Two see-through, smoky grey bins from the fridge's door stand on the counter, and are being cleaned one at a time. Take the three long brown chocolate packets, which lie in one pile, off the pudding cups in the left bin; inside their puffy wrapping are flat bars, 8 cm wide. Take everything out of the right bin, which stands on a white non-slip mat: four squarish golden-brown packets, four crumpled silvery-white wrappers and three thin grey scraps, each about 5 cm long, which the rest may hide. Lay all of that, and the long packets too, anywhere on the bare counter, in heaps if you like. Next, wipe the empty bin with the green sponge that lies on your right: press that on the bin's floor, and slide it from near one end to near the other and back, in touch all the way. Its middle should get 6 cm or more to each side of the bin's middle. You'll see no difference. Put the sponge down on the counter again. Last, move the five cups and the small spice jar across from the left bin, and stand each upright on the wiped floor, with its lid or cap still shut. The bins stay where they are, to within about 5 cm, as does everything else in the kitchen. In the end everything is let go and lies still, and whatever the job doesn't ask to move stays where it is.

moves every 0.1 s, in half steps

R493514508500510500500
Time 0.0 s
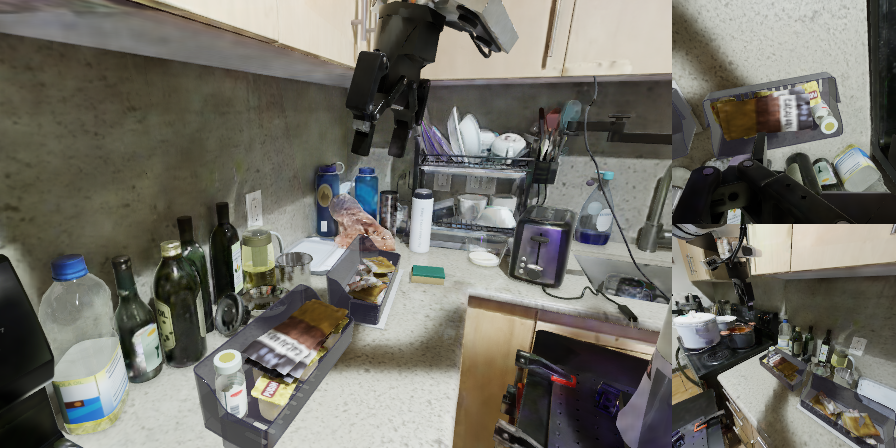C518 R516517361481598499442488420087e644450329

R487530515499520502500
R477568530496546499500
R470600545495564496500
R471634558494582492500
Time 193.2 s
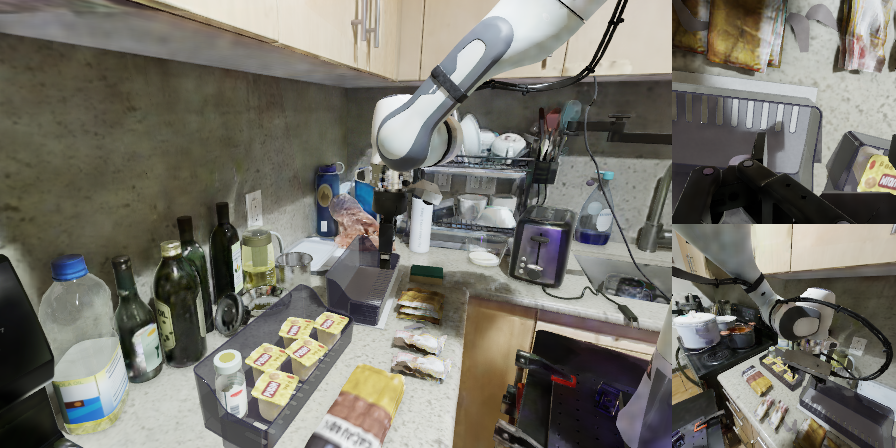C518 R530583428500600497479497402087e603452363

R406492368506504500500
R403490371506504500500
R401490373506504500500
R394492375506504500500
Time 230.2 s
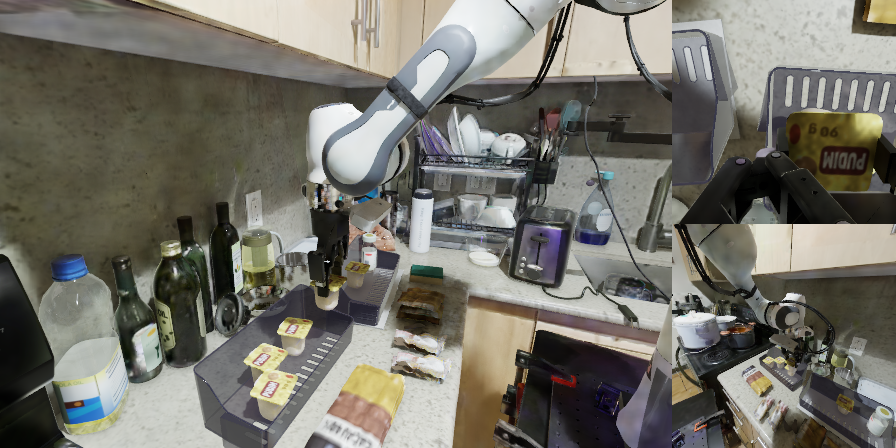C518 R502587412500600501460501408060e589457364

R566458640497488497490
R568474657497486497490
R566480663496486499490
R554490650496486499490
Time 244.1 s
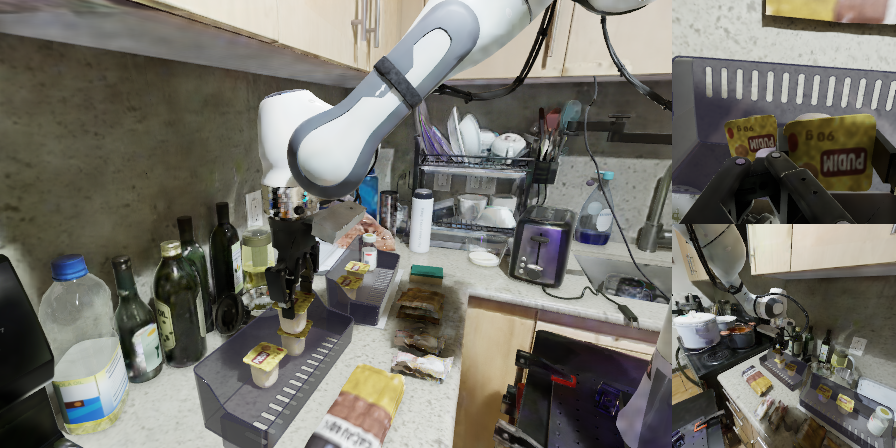C518 R489584388504600501460502408060e585458359

R599478648499494508490
R601478643499492508490
R607476636499490508490
R613476630499488510490
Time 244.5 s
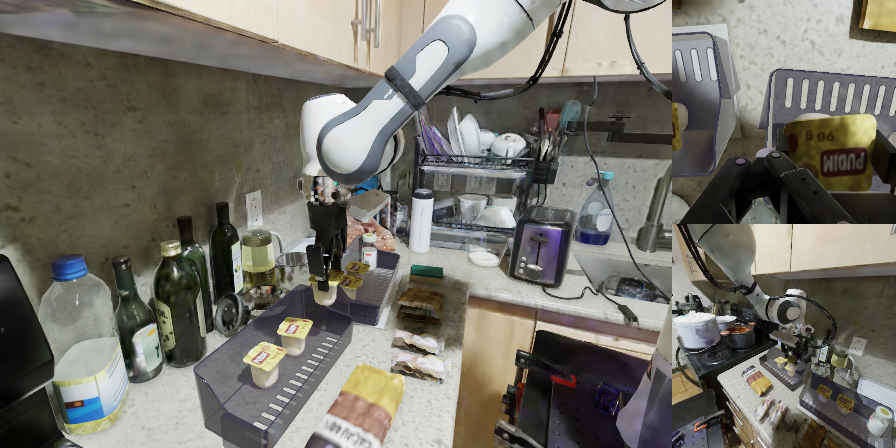C518 R501584409504600500461502408060e589457363

R619476625501486511490
R622476622501486509490
R619476623501486509490
R611476625501488509490
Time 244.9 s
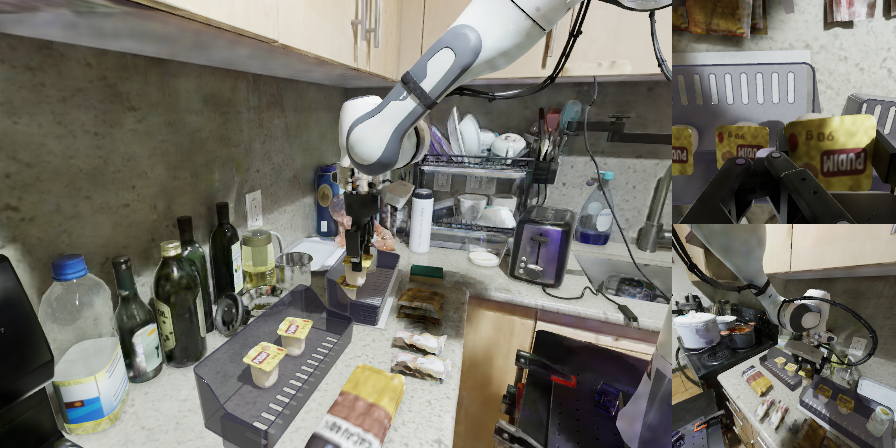C518 R520584433504600500465501406060e595456368

R595480634499490508490
R582480643499490508490
R563484653500492506490
R553490660499494504490
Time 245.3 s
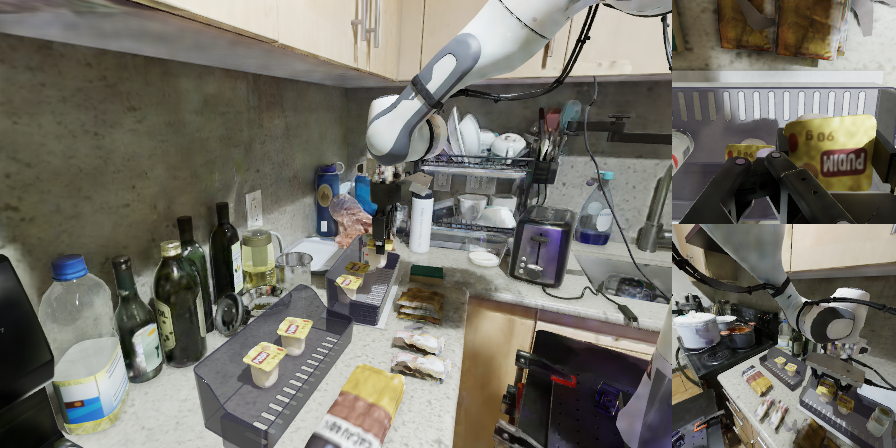C518 R534583455503600500467501406060e597458374

R540494652497494503490
R533496643497494503490
R525498624498494506490
R521500610498494506490
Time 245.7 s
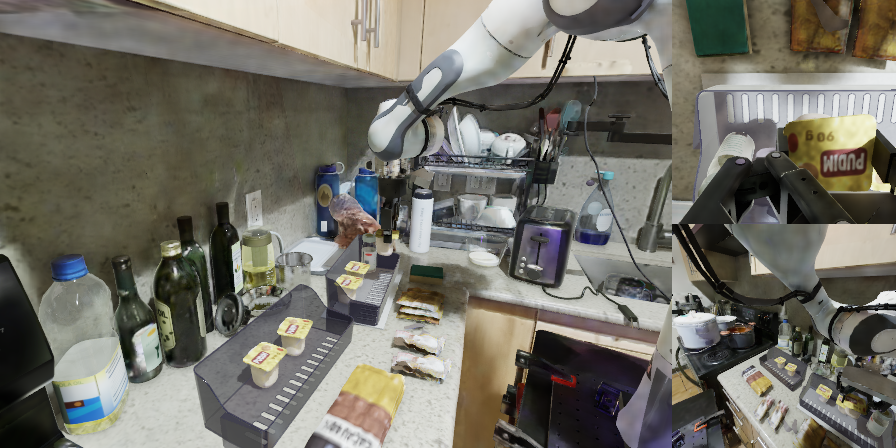C518 R541584475503600500467501406060e594464384

R512510590500494506490
R508520578500494506490
R498534558504494508490
R491542546506494508490
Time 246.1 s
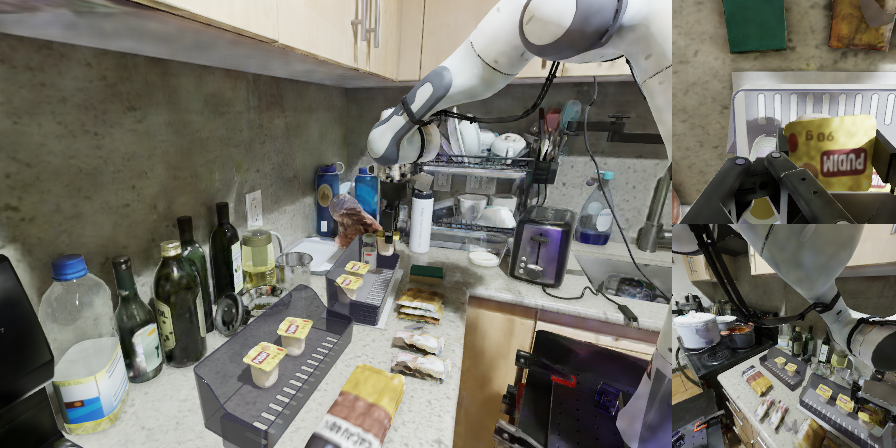C518 R543590485503600500467501406060e592470391

R486550535508494509490
R486554531510494509490
R486558525509494511490
R486560523507496511490
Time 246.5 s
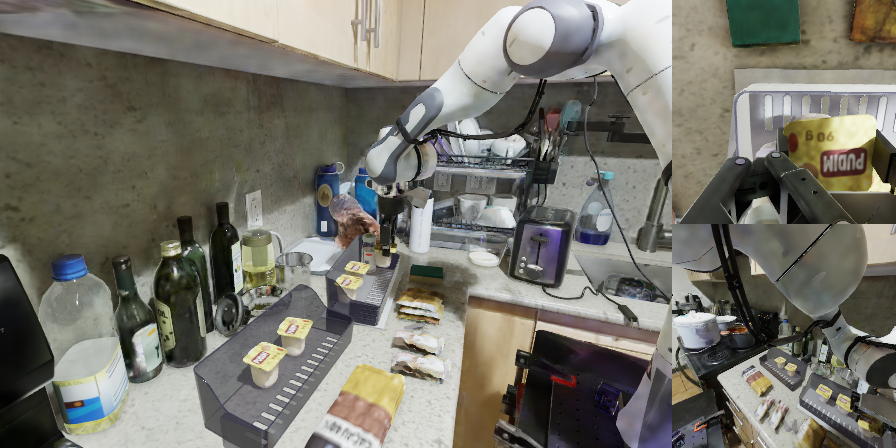C518 R542601488502600502468503405060e589476395

R489554515505496510490
R492544512504496508490
R493528508502496507490
R496514507500496506490
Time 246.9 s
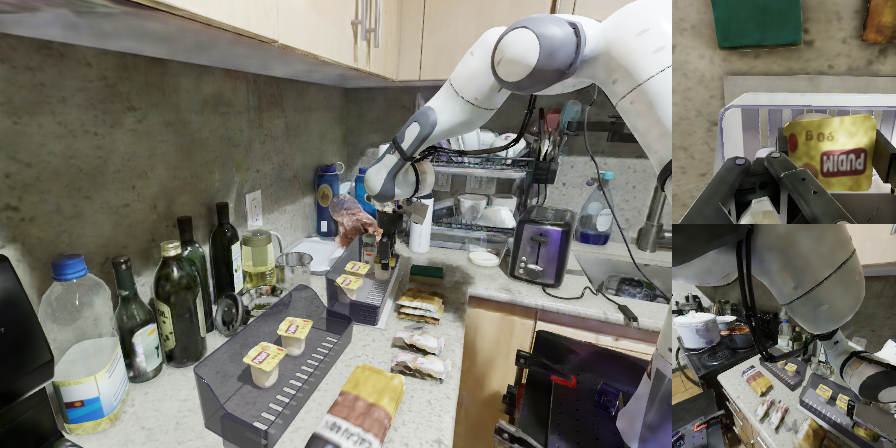C518 R542610487502600502468503405060e587480398

R497500501498496506490
R501502496496496505490
R502504494496496505490
R504504493494496504490
R504504493494496504490
R505504491494496504490
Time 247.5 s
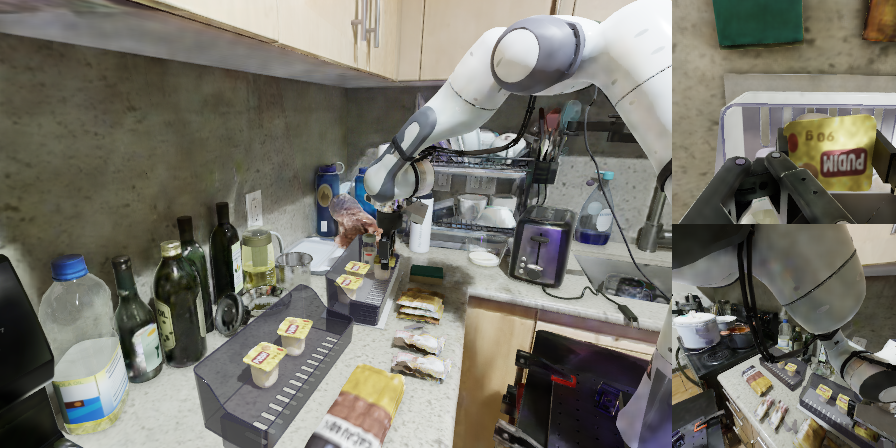C518 R542610488502600502467503405060e587480398

R505504491494496504490
R505504491494496504490
R505504491496496505514
R505504491497496503513
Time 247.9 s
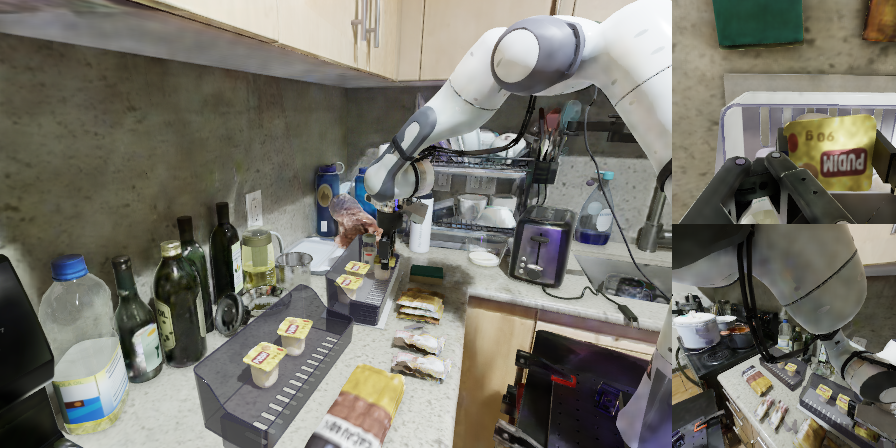C518 R542610488502600502468502405060e587480398

R503504491497496503513
R502500494497496503507
R499490497
R499482502
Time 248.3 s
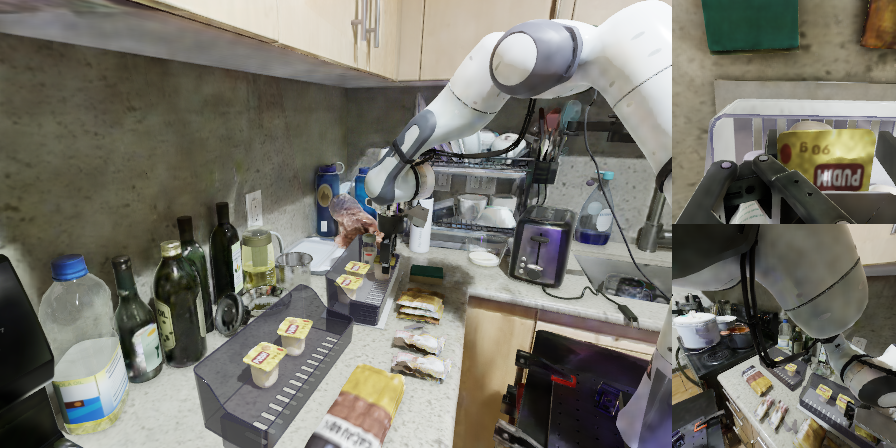C518 R542613486501600499469500405073e588481399

R499482502
R497482501
R498486499
R501492496
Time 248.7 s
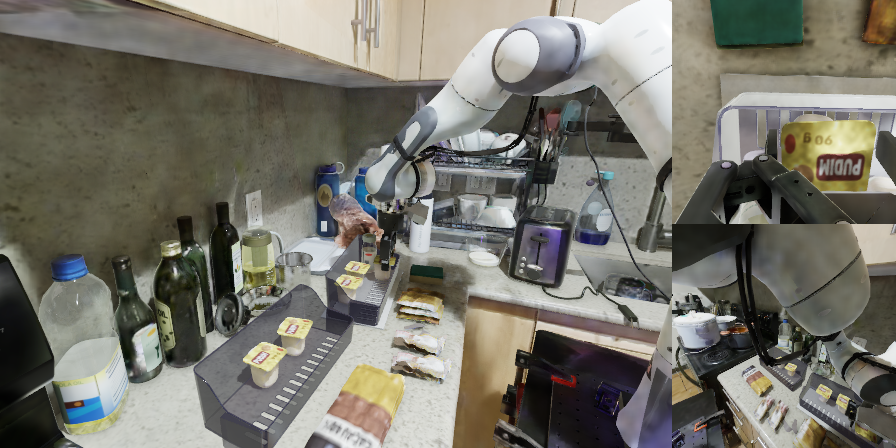C518 R542610487500600500469500405073e588480399

R502498494
R504502495
R504504495
R503502497
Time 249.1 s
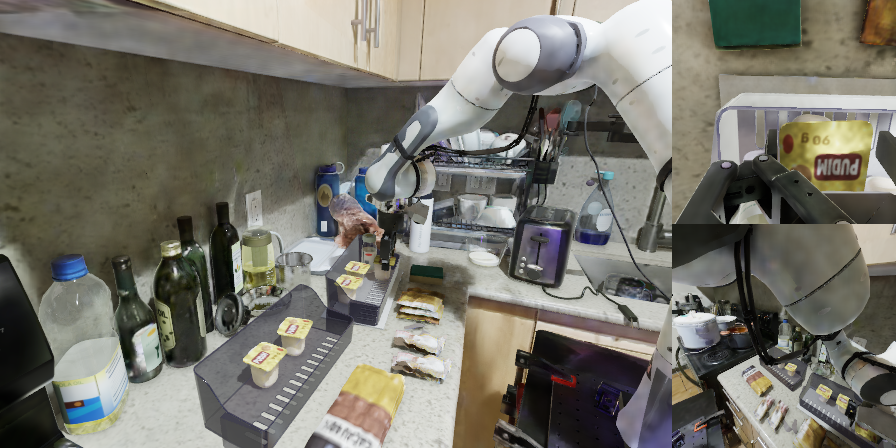C518 R542610487500600500469500405073e588480399

hold
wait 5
R503482499
R505462497
R505422491
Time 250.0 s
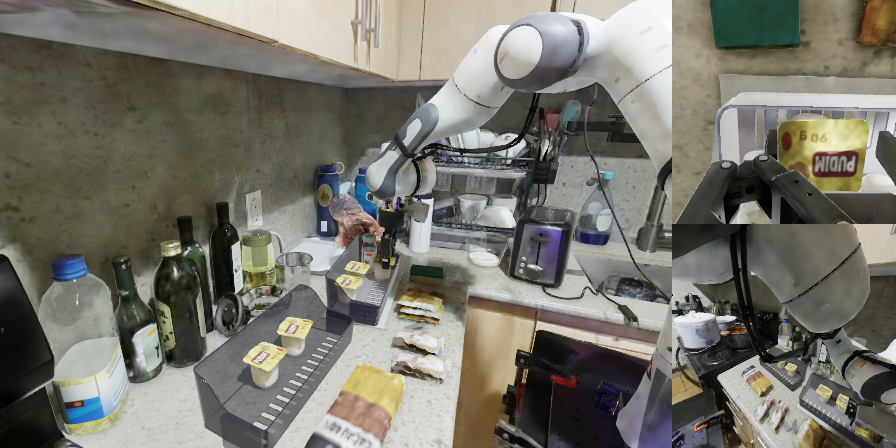C518 R542608487500600500469500405073e589478398

R504388487499500497500
R488386465499500497507
R474396443501498498507
R444434408504498499505
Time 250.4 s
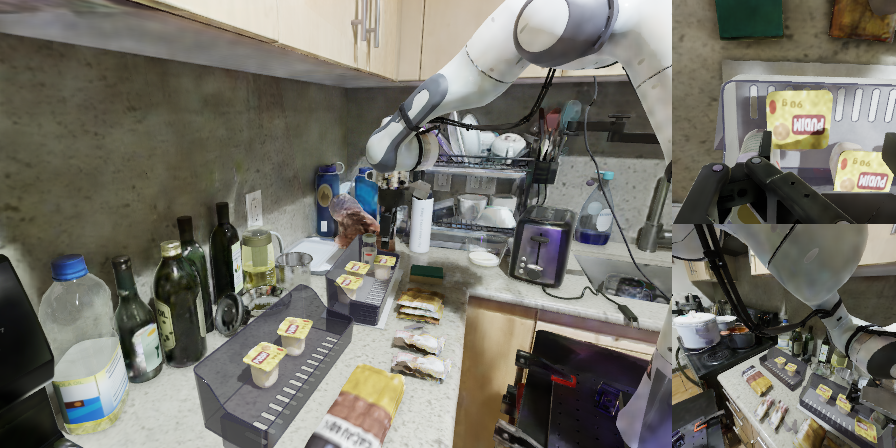C518 R539592483498600499471498404080e592471391

R421466381508498501500
R408490358509498499500
R404500351511498499500
R408502345509500499500
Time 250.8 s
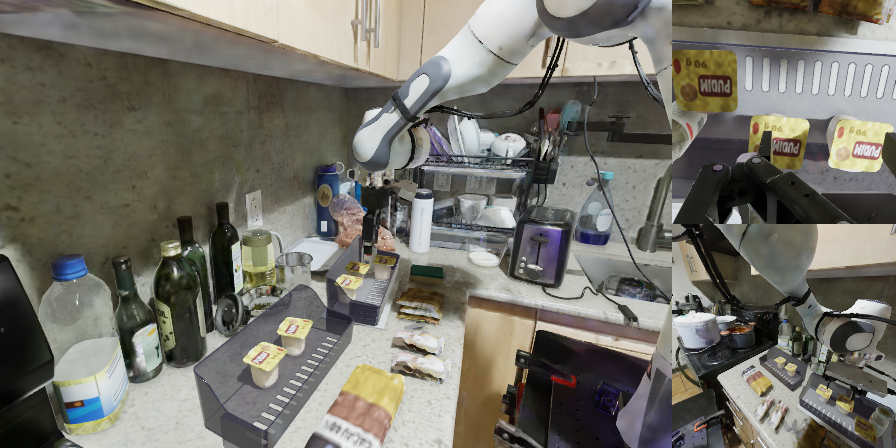C518 R525589461498600499474498404080e591464382

R411502347508500501500
R418500347506500500500
R418500347506500500500
R417502349507500498500
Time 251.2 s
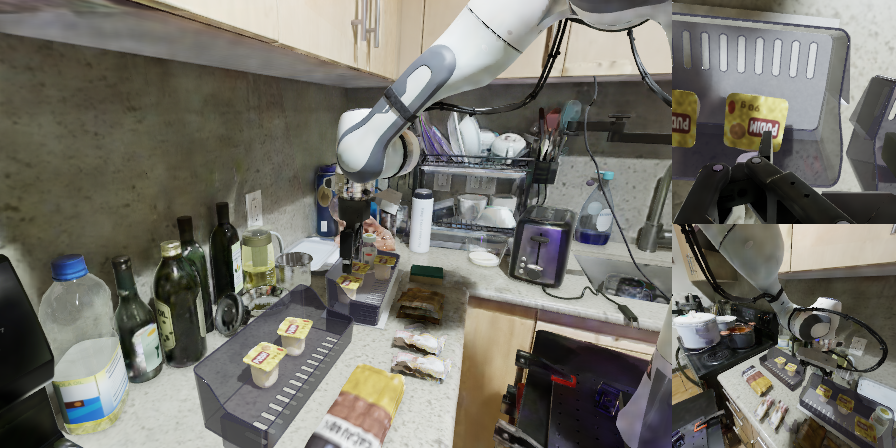C518 R511590436498600498476498403080e589460373

R415504350507500498500
R405510366507500498500
R396516380
R398520412504504499500
